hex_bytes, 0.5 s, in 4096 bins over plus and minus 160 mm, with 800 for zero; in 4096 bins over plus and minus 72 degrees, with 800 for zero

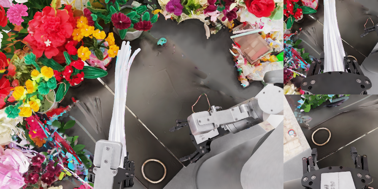R 97 875 111, -75 60 -27, -30 6 95, 70. L -55 740 62, 8 71 70, 99 0 -12, 37. Camera 962, 0 97 26, 100 0 0

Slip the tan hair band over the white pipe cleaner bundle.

81878BA2A84D8317B1000803804801800800800FFF
